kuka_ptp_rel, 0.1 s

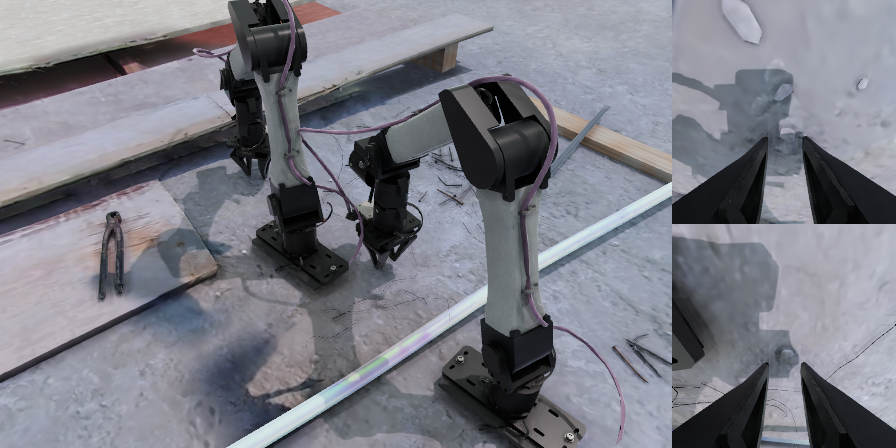R joints 73 110 69 -48 0 -7, 96 95 24, 0 0 -100, 99 -17 0, 32. L joints 69 102 56 -43 0 39, 108 499 19, 2 2 -100, 49 -87 -1, 34. Camera -478 -351 713, 54 54 -64, 71 -71 0

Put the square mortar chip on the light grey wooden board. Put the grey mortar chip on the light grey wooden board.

R: PTP_REL {A1 0.00, A2 -0.05, A3 -0.04, A4 0.05, A5 0.00, A6 -0.01}
R: GRIP(33.3)
L: PTP_REL {A1 0.00, A2 -0.08, A3 -0.04, A4 0.02, A5 0.00, A6 0.00}
L: GRIP(33.9)
